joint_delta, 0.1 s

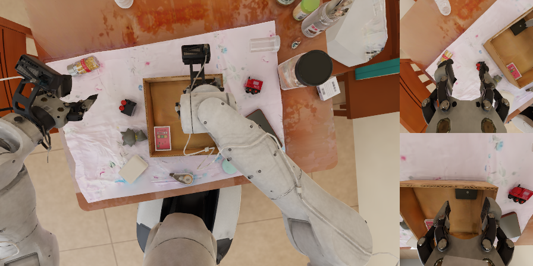R joints -18 -88 9 -60 -23 43 66, 504 46 84, 29 8 -95, 26 -97 -1, 73. L joints 86 -63 -106 -117 48 -21 -78, 430 345 186, 60 -22 -77, -37 -93 -3, 56. Camera 444 44 706, -13 -2 -99, 18 -98 0

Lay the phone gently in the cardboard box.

R530526498453501514533499 L491522522507487505468499
